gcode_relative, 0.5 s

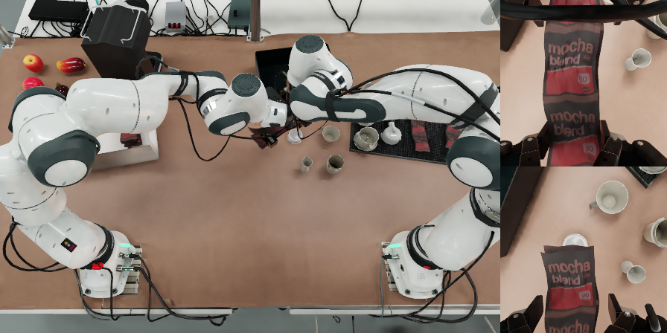R 419 -123 208, 1 -1 -100, -82 -58 0, 76. L 352 -21 192, 12 -17 -98, -81 -58 0, 57. Camera -191 18 1187, 40 1 -92, 0 -100 -1

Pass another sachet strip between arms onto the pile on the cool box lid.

T1 G91 G1 X17.7 Y-64.6 Z9.6 A-0.2 B0.0 C2.5 S75.8
T2 G91 G1 X-20.3 Y38.8 Z0.7 A0.1 B0.1 C1.5 S17.3
